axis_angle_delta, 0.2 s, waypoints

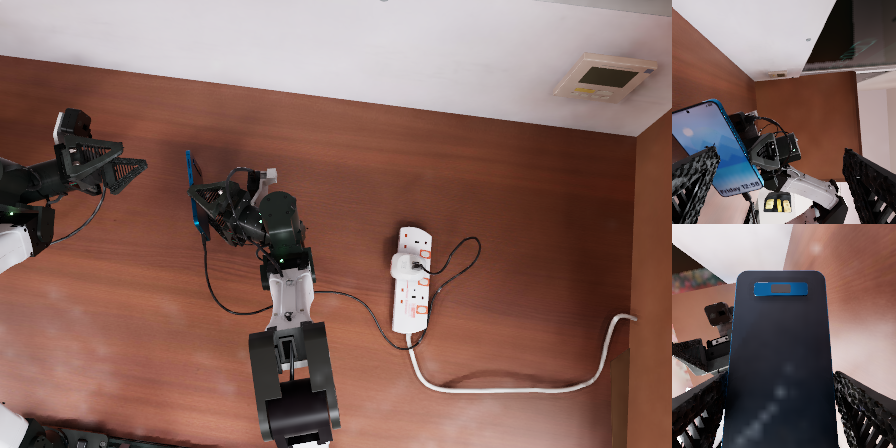R 455 42 131, 26 96 -14, -21 -8 -97, 76. L 491 149 218, 40 -91 4, -11 0 99, 88. Camera 235 -231 963, 25 4 -97, 14 -99 0

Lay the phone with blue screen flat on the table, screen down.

right position: 3.2 -1.5 1.9; rotation: -0.59 -0.81 -0.04 12.2; gripper: 3.5
left position: -2.4 1.2 -4.2; rotation: -0.07 0.91 -0.41 8.3
